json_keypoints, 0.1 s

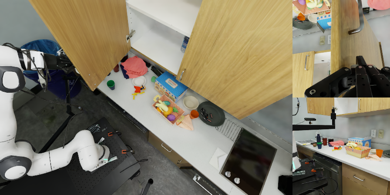R 263 283 703, 77 -12 -63, 17 98 2, 0. Camera 222 -325 1277, 30 35 -89, 77 -64 1
{"arm": {"points": [171.0, 297.5, 779.1, 261.1, 272.8, 703.2, 264.6, 292.5, 703.5]}}

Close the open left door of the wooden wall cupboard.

{"arm": {"points": [177.5, 259.9, 770.8, 268.5, 238.3, 695.0, 271.2, 258.3, 695.1]}}
